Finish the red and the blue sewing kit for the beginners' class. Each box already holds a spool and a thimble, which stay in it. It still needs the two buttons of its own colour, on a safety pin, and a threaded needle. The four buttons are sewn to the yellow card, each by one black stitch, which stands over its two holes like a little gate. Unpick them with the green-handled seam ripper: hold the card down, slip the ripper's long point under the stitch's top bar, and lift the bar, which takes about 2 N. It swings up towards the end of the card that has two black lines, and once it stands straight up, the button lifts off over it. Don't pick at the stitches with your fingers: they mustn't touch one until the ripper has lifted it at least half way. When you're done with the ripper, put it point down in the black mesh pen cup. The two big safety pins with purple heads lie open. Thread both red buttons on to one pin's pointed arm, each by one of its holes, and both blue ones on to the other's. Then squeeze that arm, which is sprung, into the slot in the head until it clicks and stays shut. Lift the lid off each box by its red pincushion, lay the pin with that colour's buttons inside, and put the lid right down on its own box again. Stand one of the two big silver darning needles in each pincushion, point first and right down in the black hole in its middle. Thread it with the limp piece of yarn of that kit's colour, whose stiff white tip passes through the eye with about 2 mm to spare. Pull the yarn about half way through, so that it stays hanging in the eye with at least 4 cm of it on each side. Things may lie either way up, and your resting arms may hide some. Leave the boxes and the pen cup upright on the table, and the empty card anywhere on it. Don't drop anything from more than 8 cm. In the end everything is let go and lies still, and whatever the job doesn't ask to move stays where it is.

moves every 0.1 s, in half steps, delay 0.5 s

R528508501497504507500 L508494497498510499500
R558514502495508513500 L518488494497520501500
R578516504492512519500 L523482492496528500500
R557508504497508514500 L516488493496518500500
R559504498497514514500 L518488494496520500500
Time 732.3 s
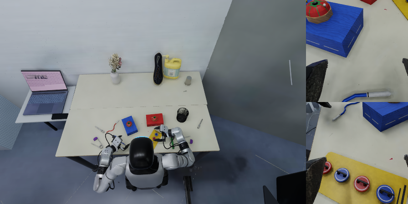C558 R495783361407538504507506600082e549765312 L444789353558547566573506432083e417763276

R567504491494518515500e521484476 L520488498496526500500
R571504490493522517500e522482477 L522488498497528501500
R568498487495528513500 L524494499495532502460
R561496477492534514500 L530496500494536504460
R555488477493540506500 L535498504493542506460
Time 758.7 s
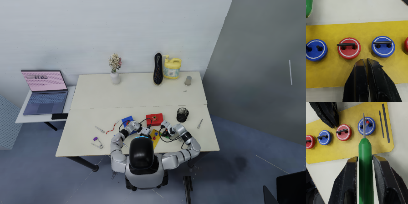C558 R510792364438578504553538576013e556748323 L490802357567563461449502414003e436758338

R506512481491500496490 L486526488495500511500
R504510484492500499490 L486526488494498510500
R501508487494498500490 L486526488494498510500
R500506494 L486526488494500510500
R500504496 L486526488494500510500
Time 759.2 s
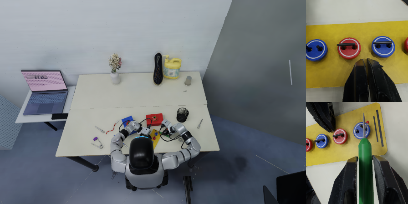C558 R511791366438578506553536577013e556748324 L490802357567563461449502414003e436758338

L486526488494500510500
L486526488493500512500
L486526488495500513500
R506498496 L486526488495500511500
R515498491 L486526488495498511500
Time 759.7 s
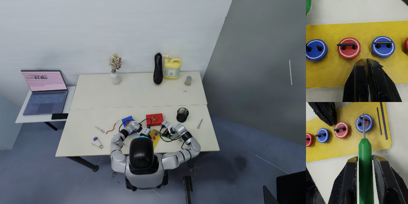C558 R511793364439579503553538576013e556748324 L490802357567563461449502414003e436758338

R516498487501500503490 L486526488495498511500
R512494487 L486526488494500510500
R499492491505500504490 L486526488494500510500
R492494488 L486526488494500510500
R484496496 L486526488494500510500
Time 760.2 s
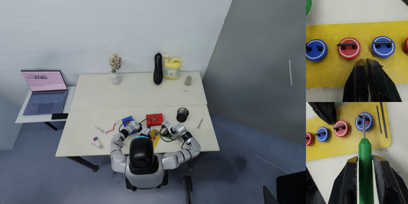C558 R512793364439579503553539575013e556748323 L490802357567563461449502414003e436758338

R482496506 L486526488494500510500
R482498512 L486526488494500510500
R484500513 L486526488493500512500
R493502508 L486526488493500512500
R499502508 L486526488495498513500
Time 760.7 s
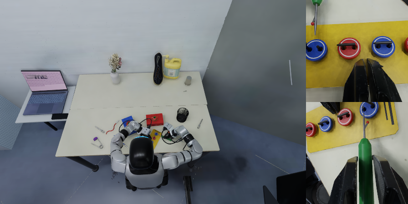C558 R513794360438578502553540575013e558747320 L490802357567563461449502414003e436758338

R503500510 L486526488495498511500
R504500512 L486526488495498511500
R505500513 L486526488494500510500
R505498513 L486526488494500510500
R505498513504502500490 L486526488494500510500
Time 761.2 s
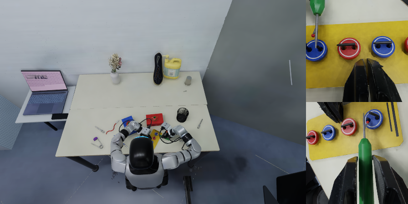C558 R510793361437578502552540576013e557749322 L490802357567563461449502414003e436758338

R504498510 L486526488494500510500
R503498510 L486526488494500510500
R503498508 L486526488494500510500
R503498508 L486526488494500510500
R503498508 L486526488494500510500
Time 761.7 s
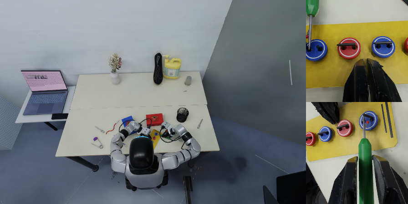C558 R511794363438578502553540575013e556748323 L490802357567563462449502414003e436758338

R503498508 L486526488495500513500
R503498508 L486526488495500513500
R502498505 L486526488495498513500
R502498505 L486526488495500511500
R501498503 L486526488494500510500
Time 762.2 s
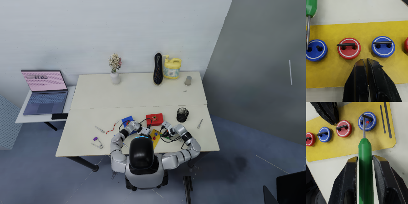C558 R511794363437578503553540575013e556748323 L490802357567563461449502414003e436758338

L486526488494500510500
L486526488494500510500
L486526488494500510500
L486526488494500510500
R500498494 L486526488494500510500
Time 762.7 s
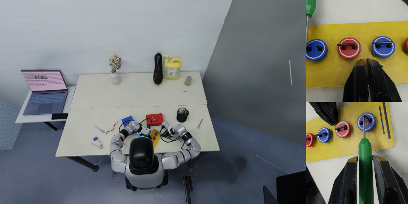C558 R511793363437578503553540575013e556748323 L490802357567563462449502414003e436758338

R503496488497498501490 L486526488494500510500
R517496479 L486526488493498512500
R527496472 L486526488495498513500
R514500460 L486526488495498513500
R487502453 L486526488495500511500
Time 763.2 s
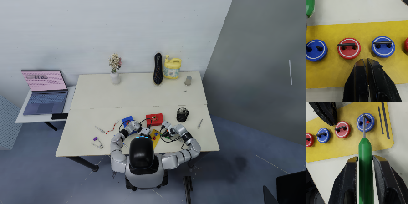C558 R511793364438578504553539575013e556748322 L490802357567563461449502414003e436758338

R480502464 L486526488494500510500
R481504468 L486526488494500510500
R482506469 L486526488494500510500
R481508466 L486526488494500510500
R484506472 L486526488494500510500
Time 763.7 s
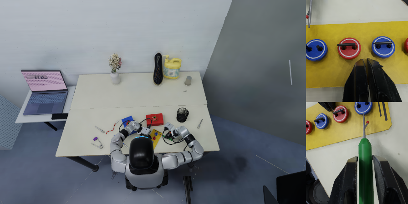C558 R516793359439579504554538575013e559746318 L490802357567563462449501414003e436758338

R488506478 L486526488495500511500
R485506485 L486526488495500511500
R482508491 L486526488494500510500
R483508489495498502490 L486526488494500510500
R486510488493498501490 L486526488494500510500
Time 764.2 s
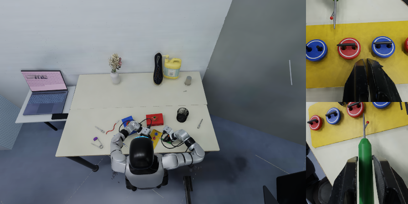C558 R513794354438579505554537576013e560747314 L490802357567563461449502414003e436758338

R485512489493498501490 L486526488494498510500
R486510488493498501490 L486526488494498510500
R493510486493500501490 L486526488493498512500
R497508486491500501490 L486526488493498512500
R493506484492498503490 L486526488494500510500
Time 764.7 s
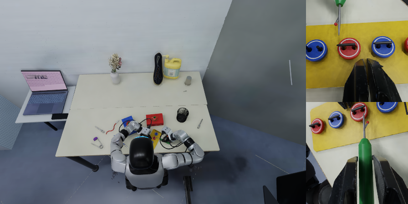C558 R511794354438578507554536576013e560748315 L490802357567563461449502414003e436758338

R495506487492498503490 L486526488495500511500
R495506487493498501490 L486526488495500511500
R496504490493498501490 L486526488495500511500
R497502492 L486526488494500510500
R498500495 L486526488494500510500
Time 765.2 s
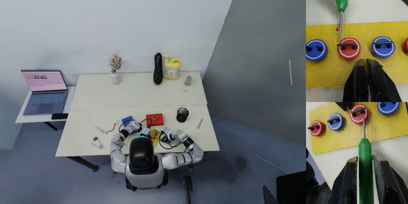C558 R509795355438579507554536576013e559749315 L490802357567563461449502414003e436758338

L485526489494500510500
L486526488494500510500
L486526488494500510500
L486526488495498511500
L486526488495498511500
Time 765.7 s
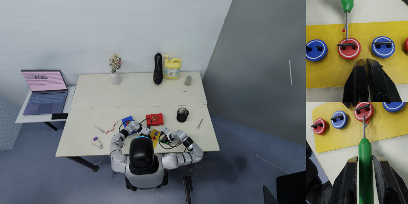C558 R509796353438578504553539575013e559750316 L490802357567563461449502414003e436758338

R499502502 L486526488495498513500
R497504503502496501490 L486526488493500512500
R494504504 L486526488494500510500
R491504507 L486526488494500510500
R488500508 L486526488495500511500
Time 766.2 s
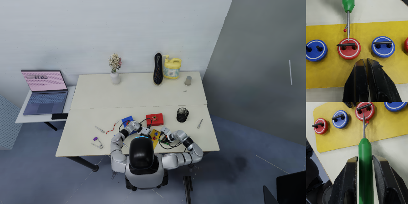C558 R509796353437578503553539575013e559750316 L490802357567563461449502414003e436758338

R488500508 L486526488494500510500
R491498505 L486526488494500510500
R492496503 L485526489494500510500
R496492505 L486526488494500510500
R496488505 L486526488495500511500
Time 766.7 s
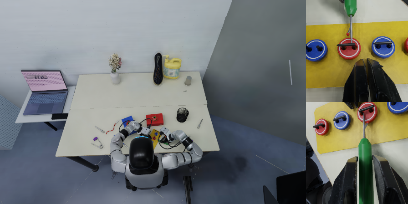C558 R507796353437577502551540576013e558750316 L490802357567563461449502414003e436758338

R498486504 L486526488495500511500
R498484506504500500490 L486526488495498513500
R498486506 L485526489493498512500
R495488507 L486526488494500510500
R495490507 L486526488494500510500
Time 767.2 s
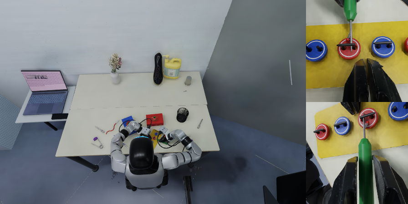C558 R506796354438578502551539576013e557751318 L490802357567563461449502414003e436758338

R495492507 L486526488495500511500
R495492507 L486526488495500511500
R495492507 L485526489494498510500
R495492507 L485526489494500510500
R498494506 L485526489494500510500
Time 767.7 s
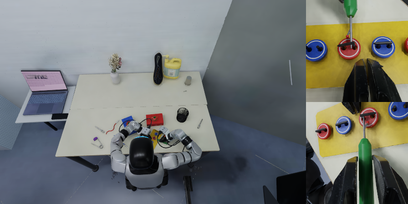C558 R506795354438579502552539576013e557751318 L490802357567563461449502414003e436758338

R498496504 L486526488494500510500
L486526488495498511500
L486526488495498511500
L486526488495498513500
L485526489493500512500
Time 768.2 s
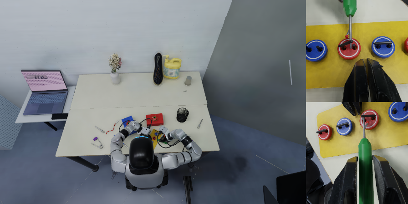C558 R506794354438579502552539576013e557750318 L490802357567563461449502414003e436758338

L486526488494500510500
R503500503 L486526488495500511500
R505500504 L486526488495500511500
R506500507 L486526488495500511500
R508502507 L485526489494500510500
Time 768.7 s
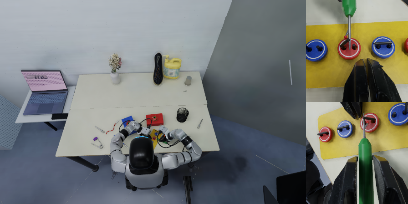C558 R505794354438578503551538577013e557750318 L490802357567563461449502414003e436758338

R510504508 L485526489494500510500
R510506506 L486526488494500510500
R508506506 L486526488495498511500
R507506503 L486526488495498511500
R508506501 L486526488495500511500
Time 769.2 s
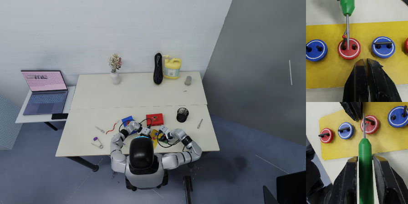C558 R505793355437577503551538577013e557750319 L490802357567563461449502414003e436758338

R508506501 L485526489494500510500
R508506501 L485526489494500510500
R508506501 L486526488494500510500
R506506500 L486526488495500511500
R504504500 L486526488495498511500
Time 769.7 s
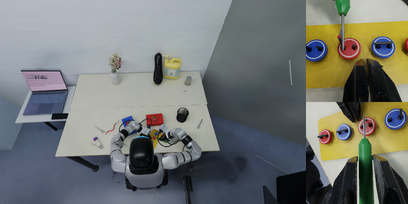C558 R506793356436577503550539577013e557750319 L490802357567563462449502414003e436758338

R504502502 L485526489495498513500
L485526489493500512500
L485526489493500512500
L486526488494500510500
L486526488495498511500
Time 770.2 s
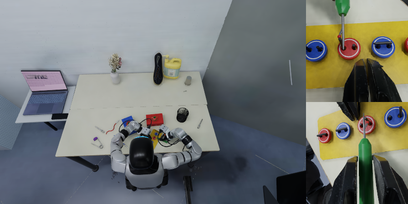C558 R506793356437577502550539577013e557750319 L490802357567563461449502414003e436758338

L485526489495498511500
L485526489495500511500
L485526489494500510500
L486526488494500510500
L486526488494500510500
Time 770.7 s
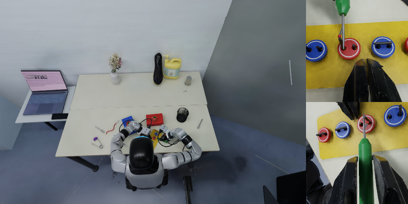C558 R506793356437578502551539577013e557750319 L490802357567563461449501414003e436758338

L486526488495498511500
L486526488495498511500
R500500494 L485526489494498510500
R502500486498500499490 L485526489494500510500
R514496477 L485526489494500510500
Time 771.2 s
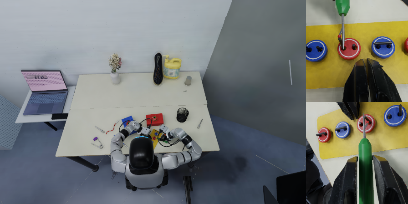C558 R506793356437578502551539577013e557750319 L490802357567563461449502414003e436758338

R525492471 L486526488495500513500
R509496458500498506490 L486526488495500513500
R478498448497494512490 L485526489495500513500
R469496459499494513490 L483526489495500511500
R469494466498494510490 L483526489495500511500
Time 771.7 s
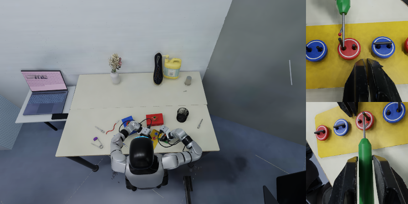C558 R508794355439579503553538576013e558749318 L490802357568563461449502414003e436758338

R471498466496494509490 L486526488495500511500
R470500462494494508490 L485526489495500511500
R472502463494494508490 L485526489495500511500
R475498470494496508490 L483526489494500510500
R472498478494496508490 L486526488494500510500
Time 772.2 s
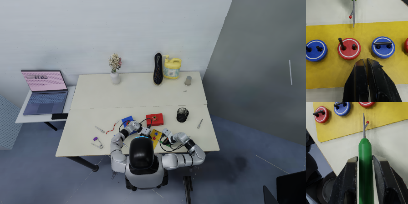C558 R511795349441580506555535576013e561747311 L490802357567563461449502414003e436758338

R470500483492496510490 L486526488494500510500
R471500482492494510490 L486526488493498512500
R473504482491494507490 L486526488493498512500
R476506484491496507490 L486526488495498513500
R477502482491496507490 L485526489495500511500
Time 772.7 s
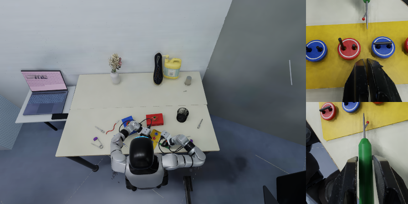C558 R509796346441580507555534576013e561748310 L490802357567563461449502414003e436758338

R483502478491496507490 L483526489495500511500
R483500478493496508490 L485526489494500510500
R482498480492494510490 L486526488494500510500
R482498480492494510490 L483526489494500510500
R482498480493494508490 L486526488495500511500
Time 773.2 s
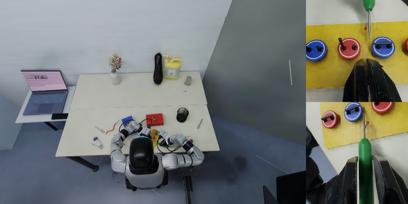C558 R506796347440580507554534577013e560751311 L490802357567563461449501414003e436758338

R488498487495498507490 L486526488495500511500
R491498490496498505490 L483526489495498511500
R494498493 L483526489494498510500
R495498496 L485526489494500510500
L485526489493500512500
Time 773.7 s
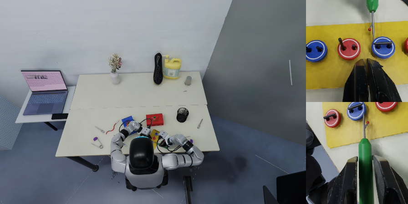C558 R506796346439579505553536577013e559751311 L490802357567563461449502414003e436758338

L485526489493500512500
L486526488495498511500
L486526488495498511500
L483526489495498513500
R497502501503500497490 L483526489493500512500
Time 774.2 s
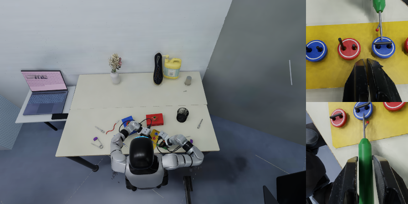C558 R504796345437578503552539576013e559751311 L490802357567563461449502414003e436758338

R494502504 L483526489494500510500
R490500503 L485526489494500510500
R490500504 L486526488495500511500
R488502502 L486526488495500511500
R490500503 L485526489495498513500
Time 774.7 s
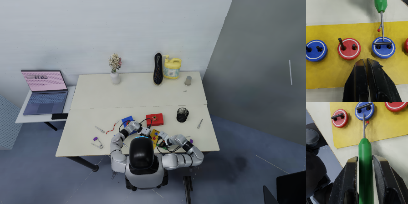C558 R504796345437578503552539576013e559751311 L490802357567563462449502414003e436758338

R495498502 L483526489494500510500
R497494501500502500490 L483526489494500510500
R497490503 L485526489495500511500
R498488504 L486526488495498513500
R498484504 L485526489495498513500
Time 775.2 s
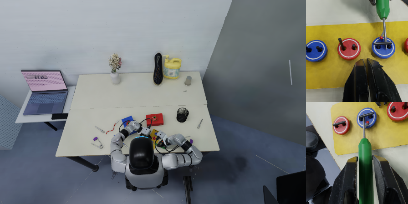C558 R501796346438578504551537577013e558753313 L490802357567563461449502414003e436758338

R498488504 L483526489494500510500
R500490504 L483526489494500510500
R500494506 L486526488494500510500
R500494506 L486526488495500511500
R500496506 L485526489495498513500
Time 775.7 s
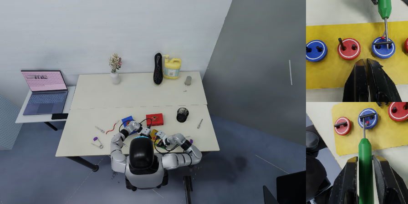C558 R501795346439579504552537577013e558753314 L490802357567563461449502414003e436758338

R500496506 L485526489493498512500
R500496506 L483526489494500510500
R500496506 L483526489495500511500
R500498506 L486526488495500511500
R500498504 L485526489495498511500
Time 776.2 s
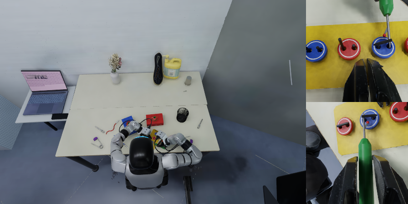C558 R501794345439579503552537577013e558753314 L490802357567563461449502414003e436758338

L483526489494498510500
L483526489494500510500
L485526489494500510500
L486526488493500512500
L486526488495500513500
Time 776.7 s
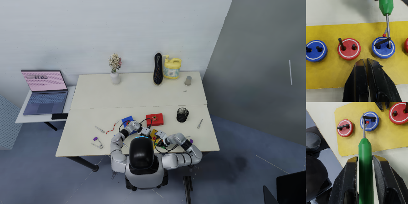C558 R501794346438578504552537577013e558753314 L490802357567563461449502414003e436758338

L486526488495498513500
L483526489495498511500
L483526489495500511500
L483526489494500510500
L483526489494500510500
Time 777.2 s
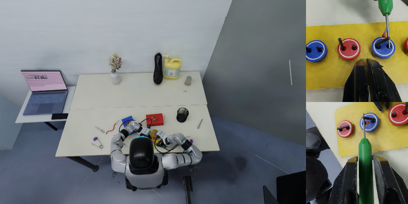C558 R501794346438578504552537577013e558753314 L490802357567563461449502414003e436758338

L485526489494500510500
L485526489495500511500
L483526489495498513500
L486526488495498513500
L485526489494500510500
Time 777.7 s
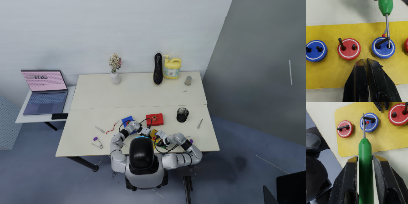C558 R501794346438578504552537577013e558753314 L490802357567563461449502414003e436758338

L483526489494500510500
L486526488494500510500
R502500501 L486526488495498511500
R503500503 L483526489495498511500
R504500506 L483526489495500511500
